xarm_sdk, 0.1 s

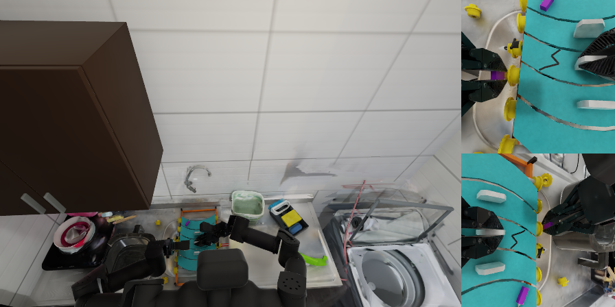R 377 147 82, -6 71 -71, 100 8 0, 8. L 349 293 64, 29 2 -96, -95 -7 -29, 14. Camera -107 -14 1352, 70 -3 -72, -1 -100 3
right.set_servo_cartesian([377.3, 147.4, 82.1, 179.9, -45.0, 94.7])
right.set_gripper_position(67)
left.set_servo_cartesian([349.3, 293.5, 63.7, -163.0, 0.0, -85.7])
left.set_gripper_position(112)

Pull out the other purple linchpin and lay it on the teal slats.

right.set_servo_cartesian([377.2, 147.3, 82.3, 180.0, -44.9, 94.5])
right.set_gripper_position(0)
left.set_servo_cartesian([347.2, 293.4, 69.5, -162.9, 0.0, -85.6])
left.set_gripper_position(0)
